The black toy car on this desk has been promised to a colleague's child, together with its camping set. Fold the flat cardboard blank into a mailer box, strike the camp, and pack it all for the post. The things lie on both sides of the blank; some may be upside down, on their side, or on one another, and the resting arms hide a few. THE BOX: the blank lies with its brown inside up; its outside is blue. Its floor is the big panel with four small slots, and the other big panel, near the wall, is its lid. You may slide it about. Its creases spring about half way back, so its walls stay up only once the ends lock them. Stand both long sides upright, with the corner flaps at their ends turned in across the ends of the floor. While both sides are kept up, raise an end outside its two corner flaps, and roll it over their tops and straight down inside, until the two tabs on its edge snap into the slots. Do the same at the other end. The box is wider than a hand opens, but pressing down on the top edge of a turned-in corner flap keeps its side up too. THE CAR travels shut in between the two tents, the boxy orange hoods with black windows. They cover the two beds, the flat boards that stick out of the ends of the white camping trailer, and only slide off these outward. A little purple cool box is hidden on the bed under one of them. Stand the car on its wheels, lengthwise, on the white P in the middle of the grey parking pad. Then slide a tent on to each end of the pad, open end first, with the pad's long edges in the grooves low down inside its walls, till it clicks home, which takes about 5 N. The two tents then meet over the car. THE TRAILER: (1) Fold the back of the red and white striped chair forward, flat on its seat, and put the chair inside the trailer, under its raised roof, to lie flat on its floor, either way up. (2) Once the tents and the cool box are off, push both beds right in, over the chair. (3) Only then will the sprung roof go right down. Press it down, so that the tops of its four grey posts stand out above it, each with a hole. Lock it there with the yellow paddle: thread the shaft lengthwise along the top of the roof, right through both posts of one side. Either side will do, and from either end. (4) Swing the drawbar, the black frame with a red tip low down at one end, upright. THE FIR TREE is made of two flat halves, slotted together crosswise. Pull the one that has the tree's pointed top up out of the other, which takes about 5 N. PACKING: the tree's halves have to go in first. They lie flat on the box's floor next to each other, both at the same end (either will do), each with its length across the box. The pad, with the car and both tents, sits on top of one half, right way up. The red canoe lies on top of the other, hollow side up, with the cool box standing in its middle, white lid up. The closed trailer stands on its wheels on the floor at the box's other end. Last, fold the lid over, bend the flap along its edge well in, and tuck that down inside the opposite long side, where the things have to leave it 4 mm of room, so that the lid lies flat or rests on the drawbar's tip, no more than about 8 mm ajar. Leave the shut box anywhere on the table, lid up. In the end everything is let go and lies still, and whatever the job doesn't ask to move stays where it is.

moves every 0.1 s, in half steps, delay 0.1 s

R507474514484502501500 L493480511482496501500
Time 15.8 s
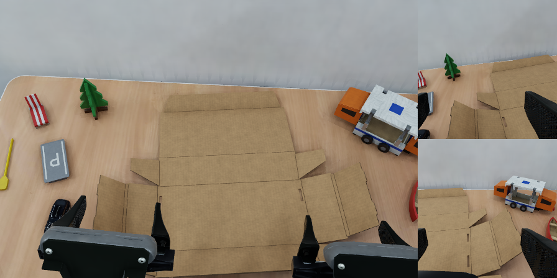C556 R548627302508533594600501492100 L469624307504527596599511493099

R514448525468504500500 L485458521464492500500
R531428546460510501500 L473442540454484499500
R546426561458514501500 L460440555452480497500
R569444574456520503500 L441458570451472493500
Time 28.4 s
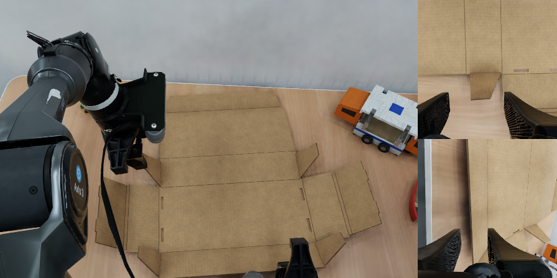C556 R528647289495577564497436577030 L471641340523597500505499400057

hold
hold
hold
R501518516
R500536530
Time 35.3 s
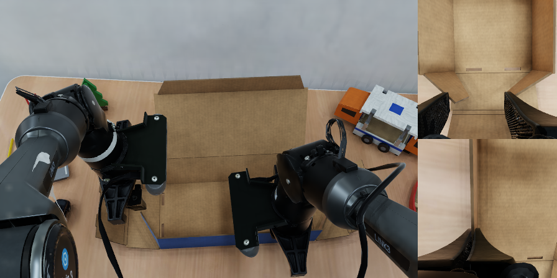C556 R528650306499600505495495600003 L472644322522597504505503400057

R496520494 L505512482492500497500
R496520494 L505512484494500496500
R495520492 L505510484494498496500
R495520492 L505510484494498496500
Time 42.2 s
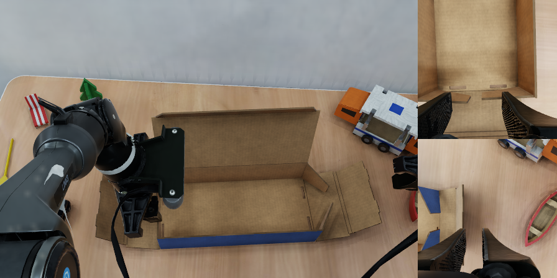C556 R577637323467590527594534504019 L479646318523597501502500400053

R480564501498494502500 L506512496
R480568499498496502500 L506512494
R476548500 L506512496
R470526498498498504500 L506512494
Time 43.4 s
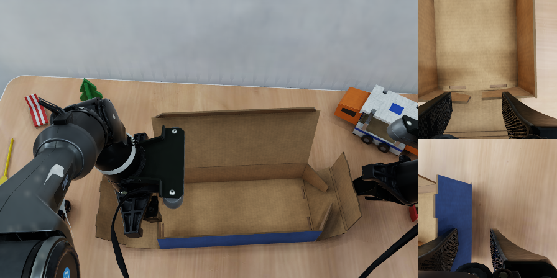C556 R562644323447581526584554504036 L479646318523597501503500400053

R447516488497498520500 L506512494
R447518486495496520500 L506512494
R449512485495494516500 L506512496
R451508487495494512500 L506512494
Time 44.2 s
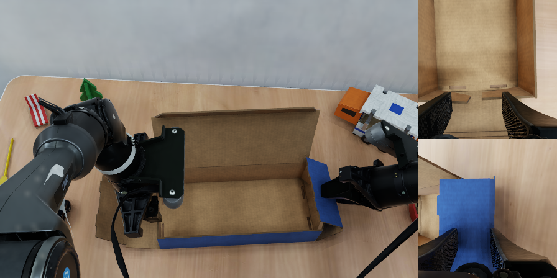C556 R550645322438574525577563504036 L479646318523597501503500400053

R451510483495494486500 L506512494
R457518485495496480500 L506512496
R467524484496498468500 L506512494
R479528483495498460500 L506512494
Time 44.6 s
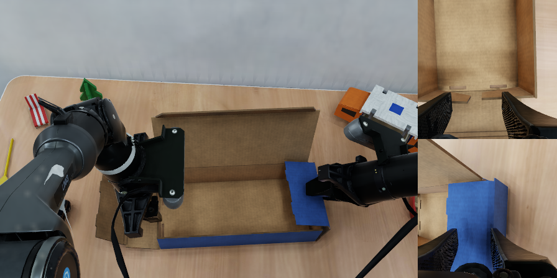C556 R544643322444579525582556507036 L479646318523597501503500400052

R489528485497500454500 L506512494
R495530484497500454500 L506512494
R497532484497500454500 L506514494
R497532484497500456500 L506512496
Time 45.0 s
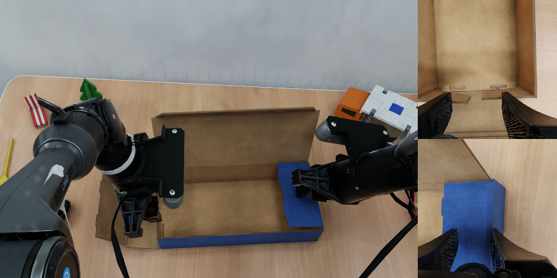C556 R541644322465589527593535508036 L479646318523597501503500400052

R499534484497500456500 L506512496
R499532484497500456500 L506512494
R503536486497500462494 L506512494
R507540485496500468494 L506512494
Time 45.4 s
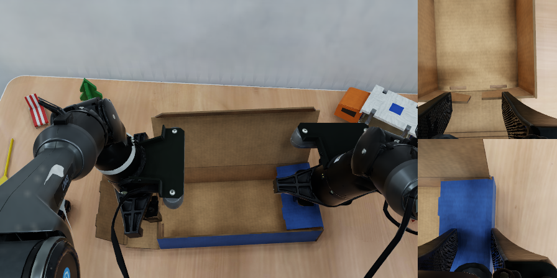C556 R541647322487595528599511507035 L479646318523597501503500400052

R509542485495498480491 L506512494
R509540485495498488494 L506512496
R509540485494498494500 L506512496
R507536485494498496500 L506512496
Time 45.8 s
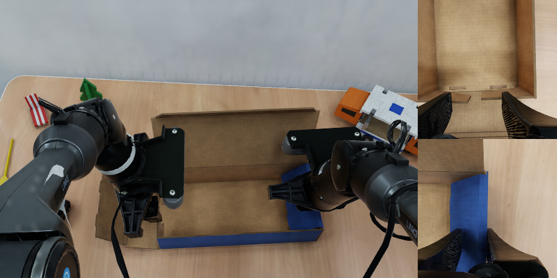C556 R542650322497596529600501506026 L479646318523597501503500400052

R507528487494496496500 L506512496
R505522488496496496500 L506512496
R503520488496496496500 L506512496
R503520488496496496500 L506512496
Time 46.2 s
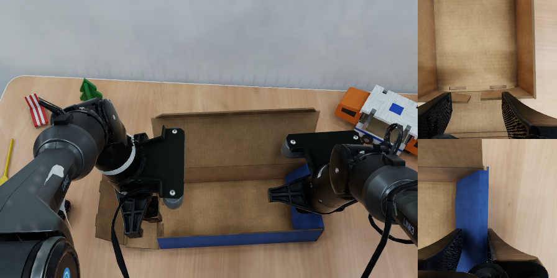C556 R542652322497596529600501505026 L479646317523597501503500400052

R507518487494496496486 L506512496
R509518487494496496486 L506512496
R509514487494496498480 L506512496
R509514487494496498486 L506512496
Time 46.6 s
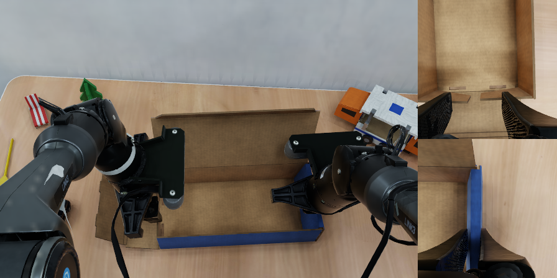C556 R544652322498596529600500505014 L479646317523597501503500400052

R505514488494494498492 L506512496
R501514488494494498492 L506512496
R501514488494494498492 L506512496
R501514488494494498492 L506512496
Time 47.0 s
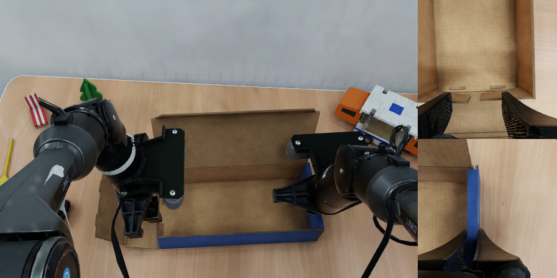C556 R544652322498596529600500505009 L479646317523597501503500400052

R501514488494494498492 L506512496
R501514488494494498492 L506512496
R501514488494494498492 L506512496
R501514488494494496492 L506512496
R501514488494494496492 L506512496
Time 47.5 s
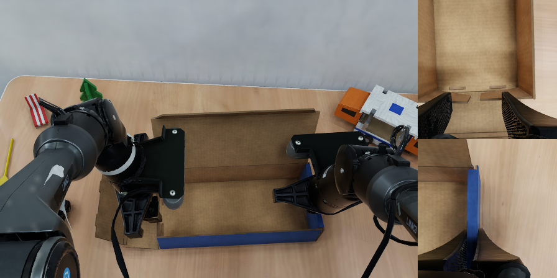C556 R544652322498596529600500505009 L479646317523597501503500400052

R501512488494494498492 L506512496
R501512488494496498492 L506512496
R501514488494494498492 L506512496
R501514488494494498492 L498478494498492498500
R501512488494494498492 L489446493496488498500
R501514488494494496492 L467436492496456494494
R501514488494496498492 L448434498497426490494
R501514488494498498492 L432448499495400488490
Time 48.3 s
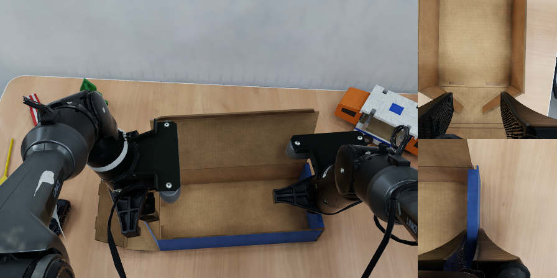C556 R544652322498596529600500506009 L478642315525597499510496401050

R501512488494498498492 L430458499495388484493
R501514488494498498492 L428462499497382480490
R501514488494498498492 L428466497497382478493
R501512488494498498492 L429468493496382476490
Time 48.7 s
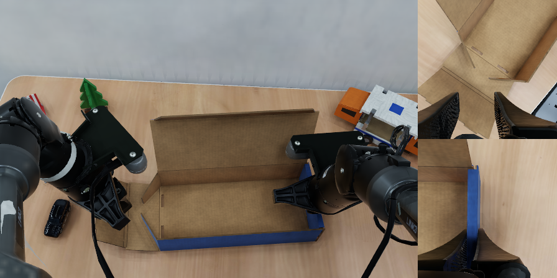C556 R544652322498596529600500506009 L465635314528595511563490423037

R501512488494498498492 L427470493496382476492
R501512488494498498492 L427470493498384474490
R501512488494498498492 L425468493498386472493
R501512488494498498492 L452476497501424482500
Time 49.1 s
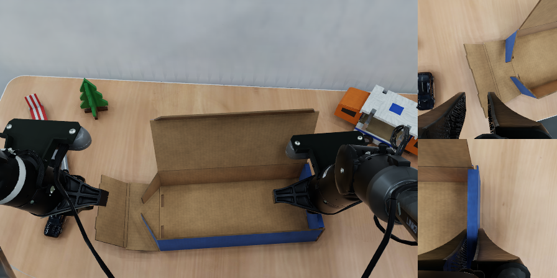C556 R544652322498596529600500506009 L452631312527592527596476486023

R501512488494498498492 L476482502503460492500
R501512488494498498492 L492484507506486500500
R501512488494498498492 L494486506506494502500
R501512488494498498492 L496488506506496502500
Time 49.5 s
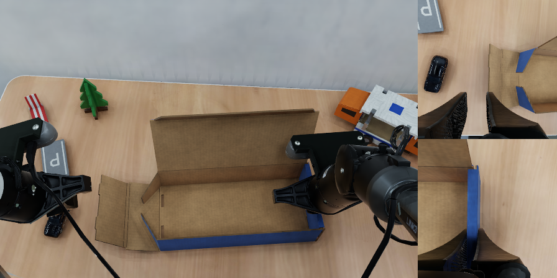C556 R544652322498596529600500506009 L447630311526591532595470510022

R501512488494498498492 L496488506504496502500
R501512488494498498492 L496490506
R501512488494498498492 L496494504
R501512488494498498492 L496494504
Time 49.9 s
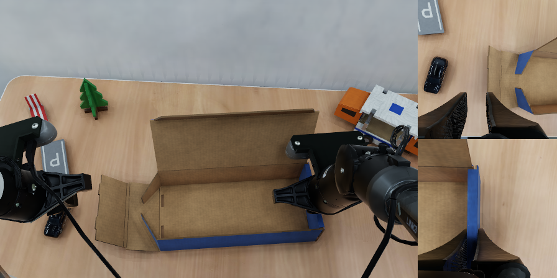C556 R544652322498596529600500506009 L448629311525591534595470511022

R501512488494498498492 L496496502
R501512488494498498492 L496498502
R501512488494498498492
R501512488494498498492
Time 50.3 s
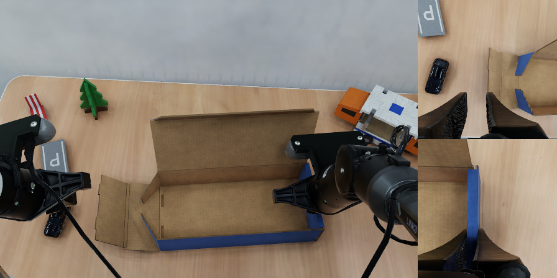C556 R544652322498596529600500506009 L447628311525591534595470511022

R501512488494498498492
R501512488494498498492 L500524506498506494500
R501512488494498498492 L499548512495510490500
R501512488494498498492 L499566516491514485500
R501512488494498498492 L499576514489514485500
R501512488494498498492 L509576509493508488500
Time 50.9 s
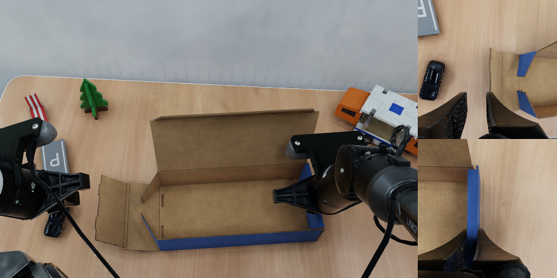C556 R544652322498596529600500506009 L447634314531590531593465507022

R501512488494498498492 L516572503496504494500
R501512488494498498492 L524570500
R501512488494498498492 L526568498
R501512488494498498492 L532546498498504496500
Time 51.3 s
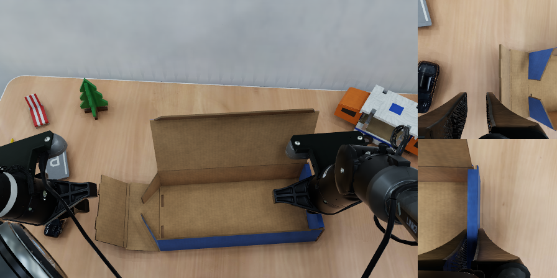C556 R544652322498596529600500506009 L448644315534589529592463507022

R501512488494498498492 L536524498498504494500
R501512488494498498492 L540500497499504486509
R501512488494498498492 L542488495499502480509
R501512488494498498492 L550484495498502472505
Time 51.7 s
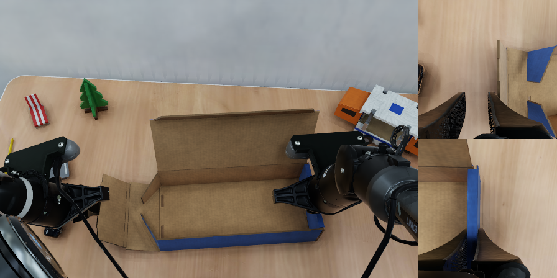C556 R544652322498596529600500506009 L452647316537588529591460506027

R501512488494498498492 L556484494500502466500
R501512488494498498492 L558490496501502462508
R501512488494498498492 L560500496501504460508
R501512488494498498492 L562508494500506464500
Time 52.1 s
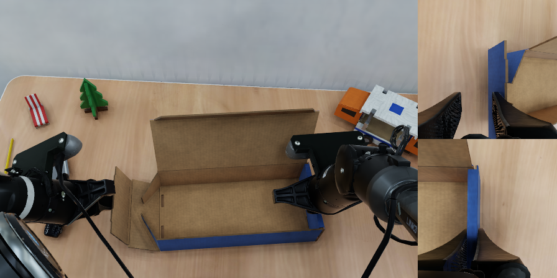C556 R544652322498596529600500506009 L459644316550581531584446506035

R501512488494498498492 L564510492498506466500
R501512488494498498492 L560512492498506472500
R501512488494498498492 L557514490496506476500
R501512488494498498492 L557510490497506482500
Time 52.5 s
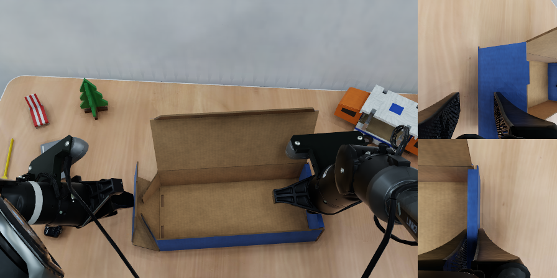C556 R544652322498596529600500506009 L466645317561572532575434505036

R501512488494498498492 L555504490497504486500
R501512488494498498492 L553502490498504494500
R501512488494498498492 L549500491496504500500
R501512488494498498492 L549500491495504510500
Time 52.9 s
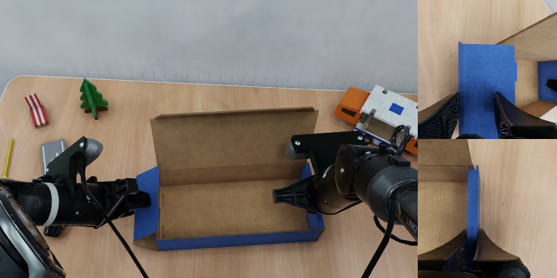C556 R544652322498596529600500506009 L472645318564570532572431504036

R499512488494498498492 L555502488493504513500
R499512488494496498492 L553508486493502517500
R499512488494496498492 L547514483491502521500
R499512488494496498492 L537520479490502529500
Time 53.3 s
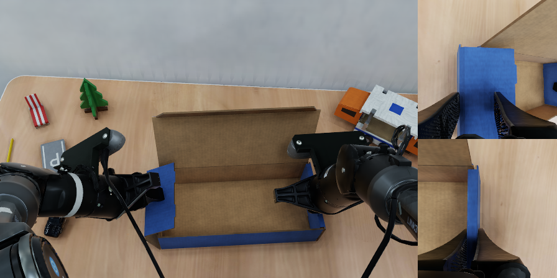C556 R545652322498596529600500505009 L478644319556576533579439504037

R499512488494496498492 L527524480489502539500
R499512488494496498492 L517522481489502543500
R499512488494496498492 L511520483491500543500
R499512488494496498492 L505518488493500543500
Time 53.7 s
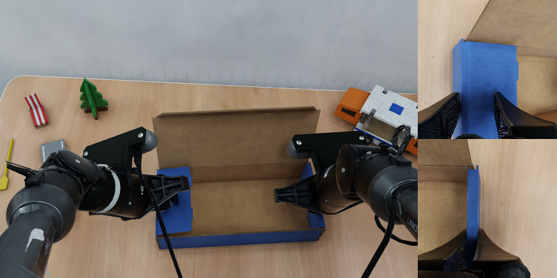C556 R545652322498596529600500505009 L482645318542586530589455505037

R499512488494496498492 L503518490495500544500
R499512488494496498492 L501520490495502544500
R499512488494496498492 L501524490493500545500
R499512488494498498492 L497530490493500539494
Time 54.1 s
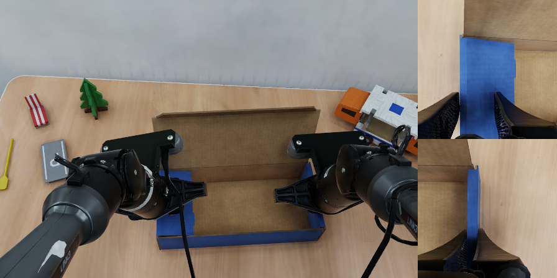C556 R545652322498596529600500505009 L483647318517594528598481506037

R499512488494498498492 L491536491494500532494
R499512488494498498492 L489536491493500522490
R499512488494498498492 L489534493495502512493
R499512488494498498492 L489532493497502508500
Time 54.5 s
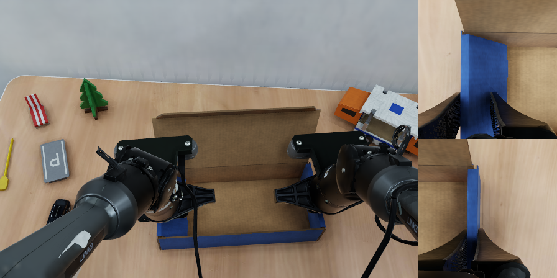C556 R545652322498596529600500506009 L482650318502596527600496507029

R499512488494498498492 L491530493496504506500
R499512488494498498492 L491524491496502504500
R499512486494498498492 L493518490496504504500
R499512488494498498492 L495516490496504504500
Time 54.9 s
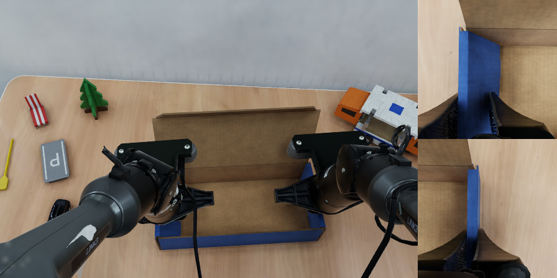C556 R545652322498596529600500506009 L481652318500596527600497508027

R499512488494498498492 L495516490496504504500
R499512486494498498492 L491516491496504504487
R499512488494498498492 L487514491496504504486
R499512488494498498492 L487512491496502502480
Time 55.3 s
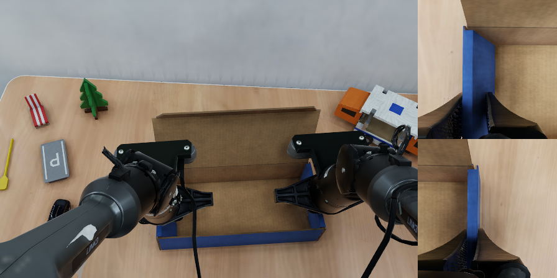C556 R545652322498596529600500506009 L481653317500596526600498508021

R499512488494498498492 L487510491498502502485
R499512488494498498492 L493508492498502500493
R499512488494498498492 L495508492498500500493
R499512488494498498492 L497508492498500500493
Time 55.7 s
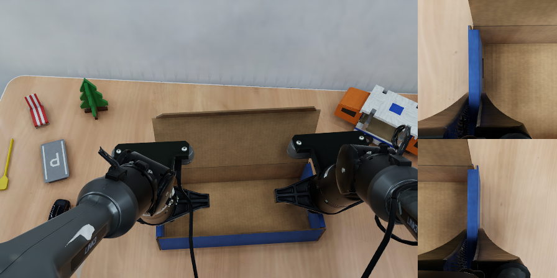C556 R545652322498596529600500506009 L479653317499597526600499506008

R499512488494498498492 L497508492
R499512488494498498492 L497508492
R499512486494498498492 L497510492
R499512488494498498492 L497510492
R499512488494498498492 L497508492
R499512488494498498492 L497508492
R499512488494498498492 L497508492
R499512488494498498492 L497508492
R499512488494498498492 L497508492
R499494492496498500492 L498492496
R500476498500500500492 L498476498
R498458504 L498460502
R495442512 L499444514
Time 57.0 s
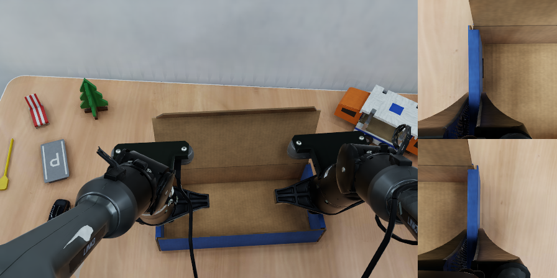C556 R545652321498596527600500505009 L479652316499597524600500506008

R496444534 L499450538504502498493
R497454550 L498460558506502498493
R496468566506502498492 L497474576506504498493
R497482572504504498492 L498486588504506500493
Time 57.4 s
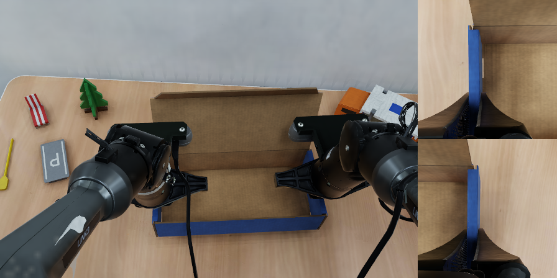C556 R544645326498596528600501505009 L479645322499597525600500505008

R498488562 L499492574504504500493
R498488564504504498492 L499494578504504500493
R497488572 L498494584504506498493
R496488562 L499494574504504498493
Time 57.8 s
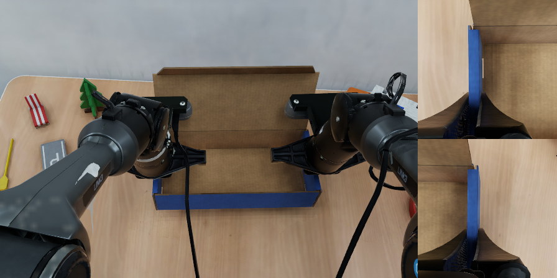C556 R544645336499596527600501502009 L478645334500597524600500502008

R496488562504504498492 L499492574504504500493
R497488568 L497492580504504500493
R498486560 L499492572
R496486564504504498492 L497492576504506498493
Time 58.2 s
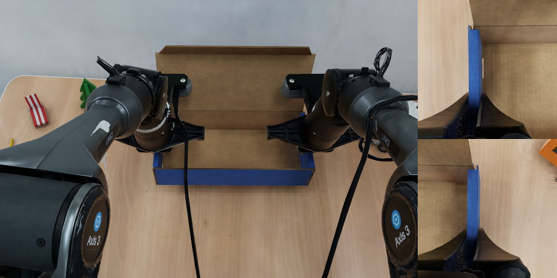C556 R543645346500596528600501500009 L478645346500597525600500500008

R497486568 L497492580502506498493
R496486560504504498492 L499492570
R498496552 L500500562504504500493
R497506548504502498492 L500510556
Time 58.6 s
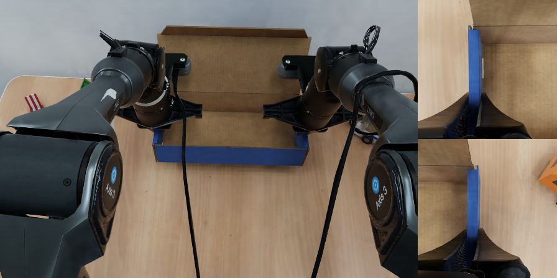C556 R543645355500596528600501497009 L477645356501597525600499497008

R498518536 L499522542
R500524524 L500530530
R499516518 L499522520506502500493
R499506516508500499492 L501514518508502499493
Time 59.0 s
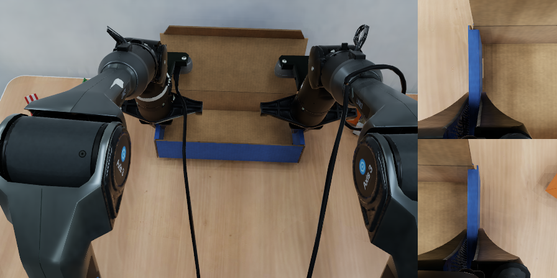C556 R543650360501596526600501496009 L477650362501597523600500496008

R499502512506500500492 L501508512506500498493
R499502510 L501508512
R499498508504498498518 L501504510504500500519
R499496508504498498518 L501502508504500500519
